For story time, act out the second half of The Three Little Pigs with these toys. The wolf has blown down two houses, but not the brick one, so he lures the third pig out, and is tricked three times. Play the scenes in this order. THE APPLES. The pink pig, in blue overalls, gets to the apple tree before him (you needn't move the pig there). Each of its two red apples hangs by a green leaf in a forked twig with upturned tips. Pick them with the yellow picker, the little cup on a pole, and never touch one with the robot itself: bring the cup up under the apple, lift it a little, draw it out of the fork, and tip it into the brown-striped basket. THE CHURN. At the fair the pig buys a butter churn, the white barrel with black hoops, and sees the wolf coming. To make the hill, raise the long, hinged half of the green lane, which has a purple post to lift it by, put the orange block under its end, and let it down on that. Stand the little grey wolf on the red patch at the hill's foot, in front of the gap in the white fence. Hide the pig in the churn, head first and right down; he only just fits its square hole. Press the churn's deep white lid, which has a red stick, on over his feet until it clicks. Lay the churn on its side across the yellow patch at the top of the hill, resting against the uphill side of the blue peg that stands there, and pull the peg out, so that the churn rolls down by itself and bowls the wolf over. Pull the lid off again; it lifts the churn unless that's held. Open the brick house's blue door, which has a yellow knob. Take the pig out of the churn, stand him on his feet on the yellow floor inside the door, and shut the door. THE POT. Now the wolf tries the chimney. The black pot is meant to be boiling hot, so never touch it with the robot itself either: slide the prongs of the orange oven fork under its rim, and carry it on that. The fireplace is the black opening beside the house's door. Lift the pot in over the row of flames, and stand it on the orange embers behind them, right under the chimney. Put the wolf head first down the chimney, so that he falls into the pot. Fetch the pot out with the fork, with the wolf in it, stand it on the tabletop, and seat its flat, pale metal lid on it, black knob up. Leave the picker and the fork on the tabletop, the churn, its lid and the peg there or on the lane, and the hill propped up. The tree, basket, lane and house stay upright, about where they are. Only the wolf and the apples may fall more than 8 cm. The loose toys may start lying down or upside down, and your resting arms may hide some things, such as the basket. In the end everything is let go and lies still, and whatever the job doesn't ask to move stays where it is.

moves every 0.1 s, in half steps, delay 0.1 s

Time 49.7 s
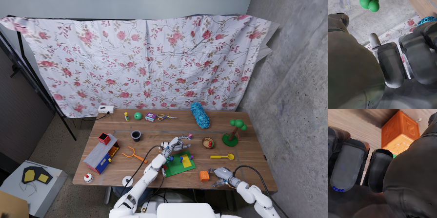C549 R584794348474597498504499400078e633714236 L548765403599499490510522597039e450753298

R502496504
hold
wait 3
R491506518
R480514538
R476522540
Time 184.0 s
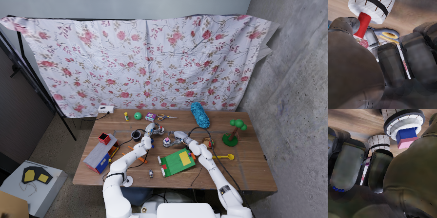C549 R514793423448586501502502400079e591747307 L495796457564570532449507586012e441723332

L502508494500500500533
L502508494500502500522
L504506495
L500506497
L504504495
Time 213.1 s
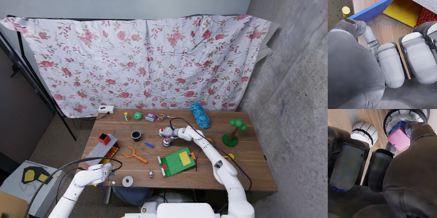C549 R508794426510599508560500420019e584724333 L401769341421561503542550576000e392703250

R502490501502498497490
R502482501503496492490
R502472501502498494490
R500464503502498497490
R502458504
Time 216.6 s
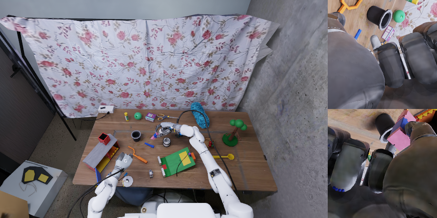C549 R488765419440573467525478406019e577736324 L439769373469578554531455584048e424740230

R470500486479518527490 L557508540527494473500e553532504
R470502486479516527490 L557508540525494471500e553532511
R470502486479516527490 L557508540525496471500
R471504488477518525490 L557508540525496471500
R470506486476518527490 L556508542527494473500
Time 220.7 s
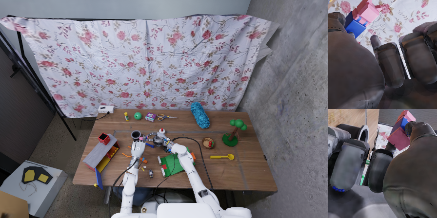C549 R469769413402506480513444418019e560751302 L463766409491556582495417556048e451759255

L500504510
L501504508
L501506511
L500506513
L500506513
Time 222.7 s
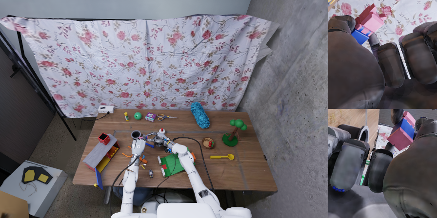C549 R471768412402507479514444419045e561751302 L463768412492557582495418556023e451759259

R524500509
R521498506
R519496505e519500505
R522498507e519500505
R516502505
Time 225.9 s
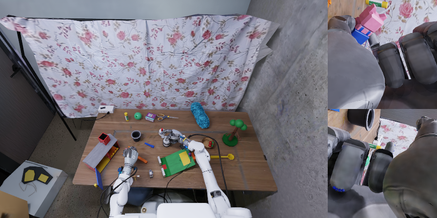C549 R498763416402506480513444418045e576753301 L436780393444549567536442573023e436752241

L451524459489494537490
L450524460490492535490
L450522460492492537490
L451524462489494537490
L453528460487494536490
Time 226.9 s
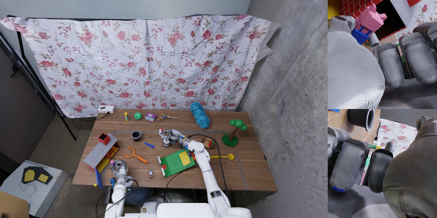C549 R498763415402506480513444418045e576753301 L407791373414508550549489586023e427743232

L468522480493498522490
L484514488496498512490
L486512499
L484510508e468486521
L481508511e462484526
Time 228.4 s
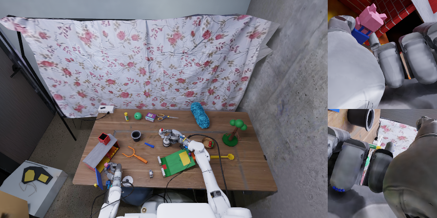C549 R498763415402506480513444418045e576753301 L397798373413501549549497587023e415738239

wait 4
L485504509
L469512516
L460512522500498500490
L459508523
L460502525
L457500522
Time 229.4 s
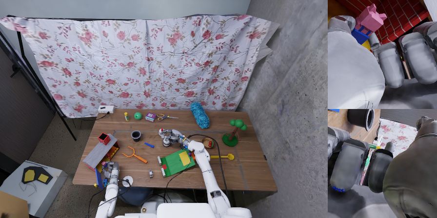C549 R498763415402506480513444418045e576753301 L390800377413501549549497587023e414739243

L468504515
L479508511
L491508505500500497533
L499504502500500497533
L501502498500500500525
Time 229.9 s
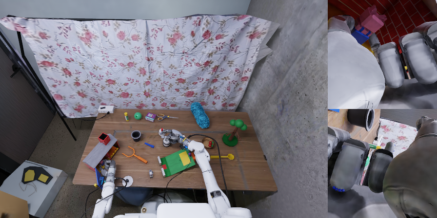C549 R498763415402506480513444418045e576753301 L384801380413502549548496587036e414740246

L500502497500500500505
hold
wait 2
L512500491
L524498486
L538494481
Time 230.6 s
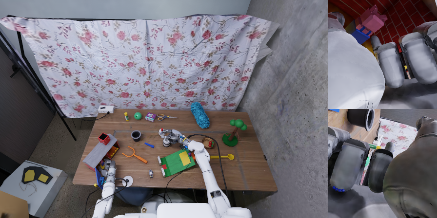C549 R498763415402506480513444418045e576753301 L386801379412501548548496588050e414740245

L540494481
L531496486e494490488
L526494487e492490491
L523492490
L523494490
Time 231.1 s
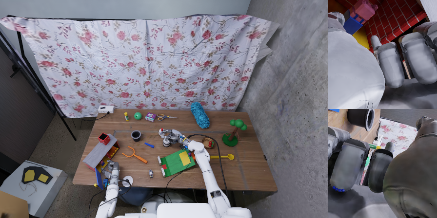C549 R498763415402506480513444418045e576753301 L393799376412502548548496588050e414738242

L517494491
L516494492
L515496494
L515496494
L515496494
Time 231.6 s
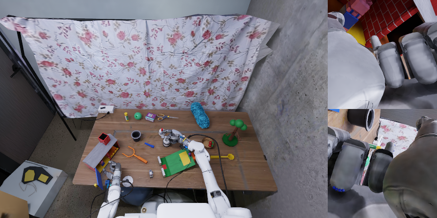C549 R498763415402506480513444418045e576753301 L396798374412502548548496588050e414737240

L511498496
L506500499
hold
hold
L525476481500500497460
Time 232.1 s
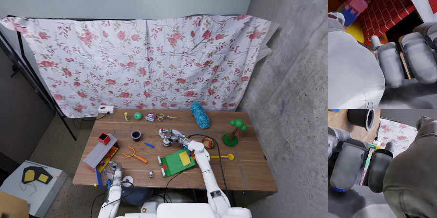C549 R498763415402506480513444418046e576753301 L397798373413502548548496587050e414736238

L548452464501498496460
L529422457505496484476
L496406453508492473491
L473400451512490471500
L470408448514490470500
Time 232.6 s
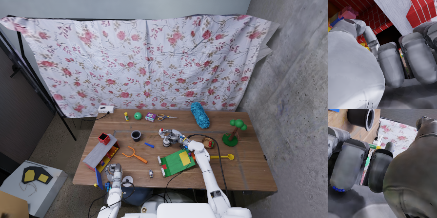C549 R498763415402506480513444418046e576753301 L401780363411515544541483590000e413727227

L465426444512490469500e504436434
L465438444512490469500e508440438
L467454446509488469500
L467462446509488469500
L468472447511488470500
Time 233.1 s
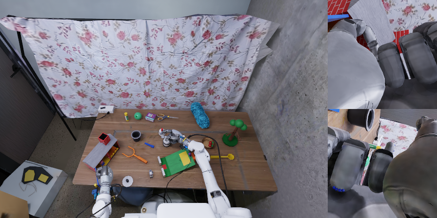C549 R498763415402506480513444418046e576753301 L393767350416539538524464590000e416714212

L465482444511488470500
L467502446510488467500
L465516444512488469500
L469540452508490473500
L472558458505492478500
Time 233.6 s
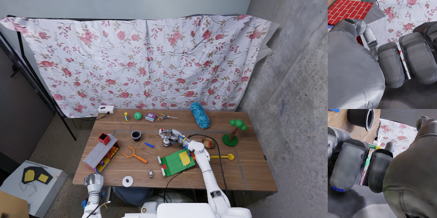C549 R498763415402506480513444418046e576753301 L386769337427558535503451587000e424709203

L486568476503494490500
L493570492
L515556507
L524538511501502498500
L546518516502510501500
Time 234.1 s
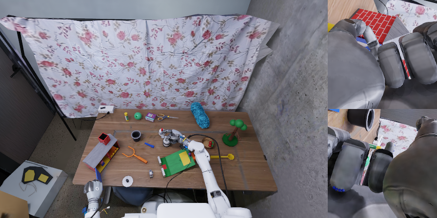C549 R498763415402506480513444418046e576753301 L386782335428561534499450587000e427715203

L562504518502518504500
L569500529503522505500
L570500534502522507500
L546502526502514504500
L540502534503514502500
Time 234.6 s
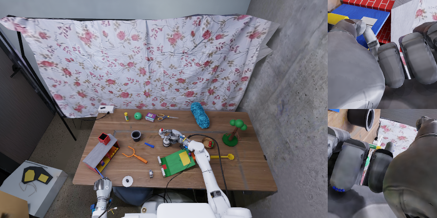C549 R498763415402506480513444418046e576753301 L400783341432556547515449584000e426717206

L546502549502518504500
L536502538500514503500
L529500544502514504500
L528500558502518507500
L524500547502514504500
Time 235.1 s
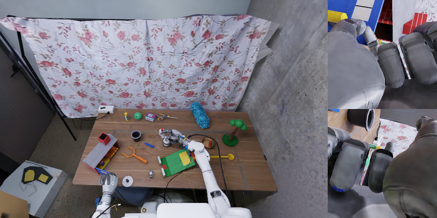C549 R498763415402506480513444418046e576753301 L408783350436554555527448581000e422721211

L513498551502512504500
L510500564502516507500
L506494553503512505500
L495494555503512502500e466510547
L491498567502516504500e459510559
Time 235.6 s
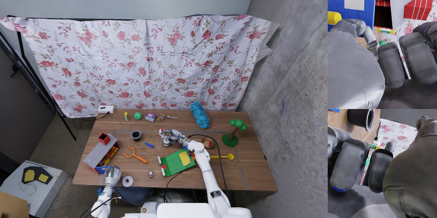C549 R498763415402506480513444418046e576753301 L411784363441551563538448577000e416726220

L489496553502512507500
L480494551503512505500
L475498554503514505500
L472494549503510505500
L475494539502510504500
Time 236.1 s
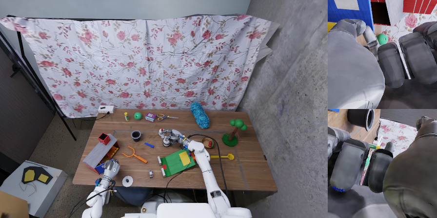C549 R498763415402506480513444418046e576753301 L406784377447547571549449570000e409727233

L474496533502512504500
L472494529503510505500
L476494524502508504500
L481496521500506503500
L485496519500504503500
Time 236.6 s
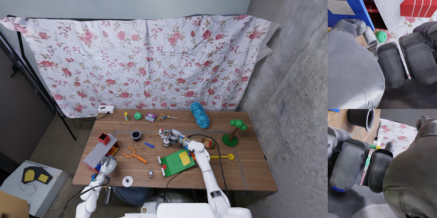C549 R498763415402506480513444418046e576753301 L402784382452545575556449566000e405728240

L488496516502504504500
L490496513502506504500
L487498513500506503500
L486498512502506501500
L491496508
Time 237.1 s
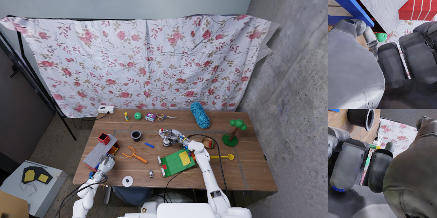C549 R498763415402506480513444418046e576753301 L399783385455543578560450562000e404727243

L496498505
L500498503
L500498503
hold
L500496503
L499498502
hold
R530490501 L519480495497498500500
R558482500 L540460488
R562484505 L545460485
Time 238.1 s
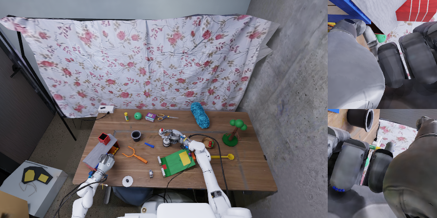C549 R500762415402506479514444419046e577753301 L400781385454544577560451563000e403726243

R559486506 L553492488489500501540
R560484501 L565514492479496501540
R563484504 L575514495479498501523
R538492504 L574518497479498501505
R516498502 L575526498477498500500
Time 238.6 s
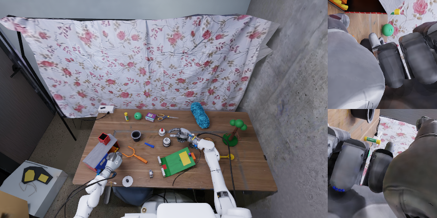C549 R514758416402506480513444418046e584752300 L413781384451553569558460571038e401722241

L574524503480500500500
L575522505480498500500
L575524505479496501500
L576520507480500502500
L576520507479500501500
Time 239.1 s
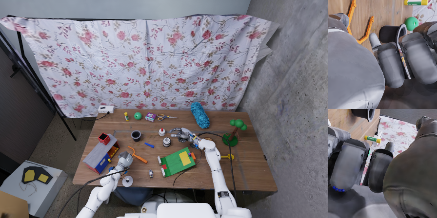C549 R515758416402506480513444418046e584752300 L431789384448567553554478581038e400725251

L573522507479498501500
L571518507483498499500
L548508507490500500500
L541506507493500499500
L538510504490498500500
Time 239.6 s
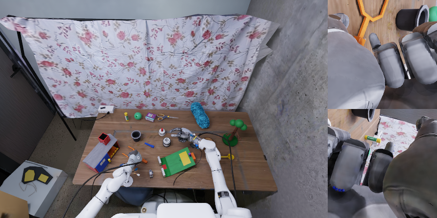C549 R515758416402506480513444418046e584752300 L443793384445573542552490585038e402730261

L539510503491500498500
L532506505493500499500
L524508501493498499500
L522506502
L519506502496500499500
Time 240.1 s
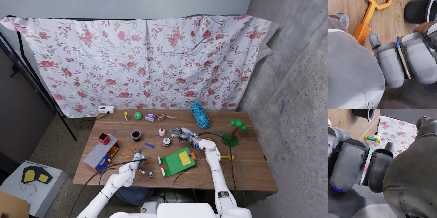C549 R515758416402506480513444418046e585752300 L450796385445575536551497586038e405734268

L517508501e504504518
L518504504496500499500
L513506500
L509502502
L506502499
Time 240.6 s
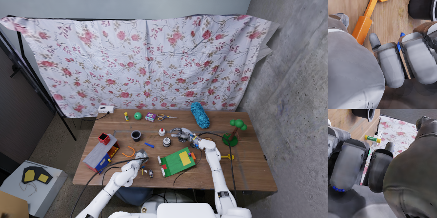C549 R515758416402506480513444418046e585752300 L453797385445577533551499586038e406735271

hold
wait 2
L508514516
L515526532499498502500
L516530535
L512530533
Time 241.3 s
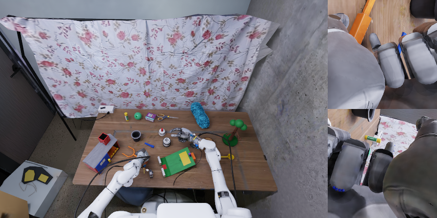C549 R515758416402506480513444418046e585752300 L455801389444576532550500587038e409738274

L498528522
L493524512
L487522510
L487520510
L491512505498500499460
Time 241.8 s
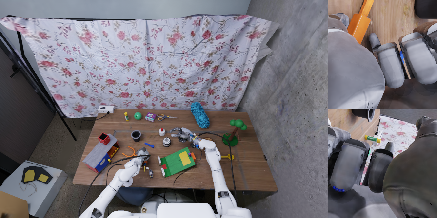C549 R515758416402506480513444418046e585752300 L454807393444576532550500587038e411740278

L496504502498500499460
L500500500501500498488
L500500500500500500488
L498500499500500500488
L500480500
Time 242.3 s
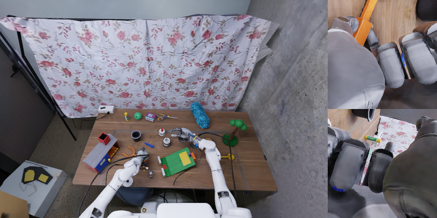C549 R515758416402506480513444418046e585752300 L453808394444577532550500587015e411739278

L500460500
L499446504
L499444504
L499464504
L499484504
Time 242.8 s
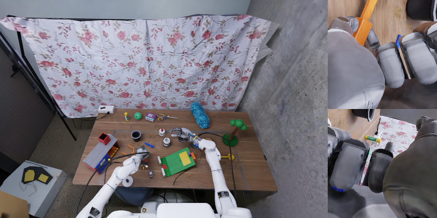C549 R515758416402506480513444418046e585752300 L453798393445577532550500587015e409738279

hold
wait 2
L517462511502504501490
L537428521502506501490
L559414539506510499490
L571424543507512498490
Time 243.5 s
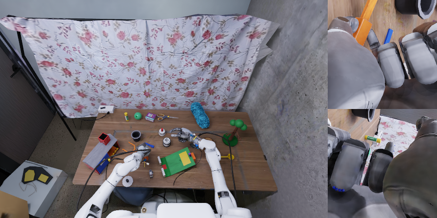C549 R515758416402506480513444418046e585752300 L457790395445577533552501585015e410737283

L575462541506514499490
L573492540506514499490
L562510531503510500490
L550528524501508498490
L538540520501506498490
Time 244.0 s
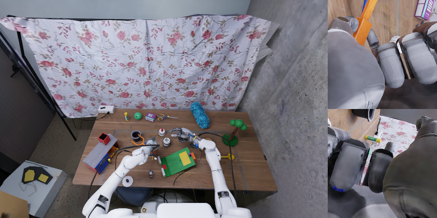C549 R515758416402506480513444418046e585752300 L473785404449575542561497580015e416739294

L529544512500504500490
L525536510
L518522506498502499490
L511518506
L505518509501502498490
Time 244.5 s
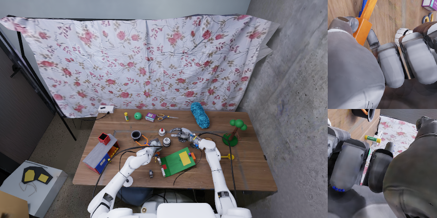C549 R515758416402506480513444418046e585752300 L478793407450575543563497578015e420742296

L505518507
L503516505
L505516504
L503516505
L505514507
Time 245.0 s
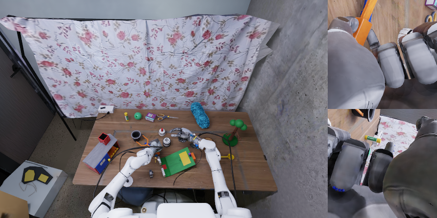C549 R515758416402506480513444418046e585752300 L478798409450575544563497577015e421742296

L503510505
L505504504
L503500502
L504498501
L503498502
L503498502
L504498501
hold
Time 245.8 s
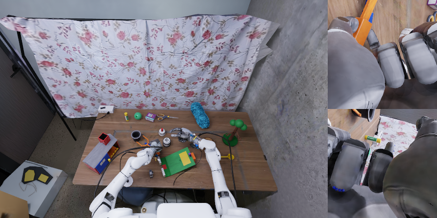C549 R515758416402506480513444418046e585752300 L479799409451575544563497577015e422743297

hold
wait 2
L491498508502502501490
L479498517
L463500524
L455500531
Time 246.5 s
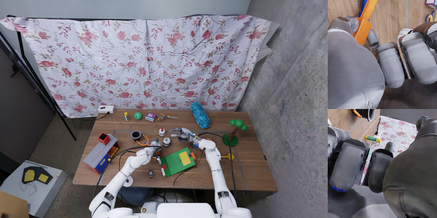C549 R515758416402506480513444418046e585752300 L477799411451575545564496576015e421742297

L456498534
L456498534
L454498532
L454498532
L462498526
